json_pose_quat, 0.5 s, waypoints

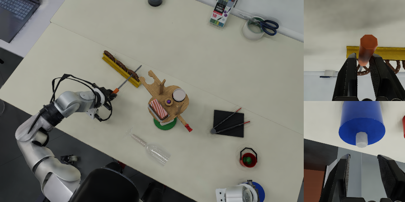R 224 -357 110, 29 -50 -82, 87 49 0, 35. L 335 223 57, 60 -20 -77, 27 96 -4, 14. Camera 106 -58 940, 29 14 -95, 45 -89 0
{"right": {"position": [0.224, -0.357, 0.110], "rotation": [0.262, 0.480, 0.823, -0.151], "gripper": 0.035}, "left": {"position": [0.335, 0.223, 0.057], "rotation": [0.331, 0.120, 0.934, -0.062], "gripper": 0.014}}

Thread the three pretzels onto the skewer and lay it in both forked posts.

{"right": {"gripper": 0.036}, "left": {"position": [0.384, 0.209, 0.053], "rotation": [0.323, 0.115, 0.937, -0.063], "gripper": 0.000}}
